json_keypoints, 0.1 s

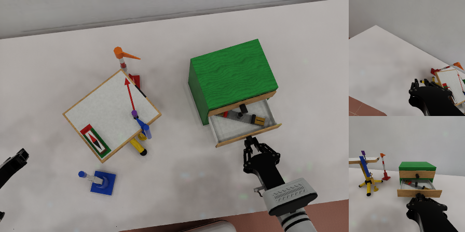R 285 -206 80, 90 8 -42, 8 -100 0, 14. L 341 296 231, 52 -8 -85, 30 -92 27, 27. Camera 171 13 935, 25 -6 -97, -23 -97 0
{"right": {"points": [176.6, -215.5, 130.8, 283.6, -189.6, 80.1, 286.5, -223.4, 80.2]}, "left": {"points": [279.0, 306.3, 333.0, 348.4, 275.1, 237.3, 334.5, 317.9, 224.7]}}

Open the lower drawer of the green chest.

{"right": {"points": [160.6, -216.4, 130.6, 268.1, -197.5, 79.8, 269.8, -217.4, 79.8]}, "left": {"points": [279.0, 306.3, 333.0, 348.3, 275.1, 237.3, 334.4, 317.8, 224.7]}}
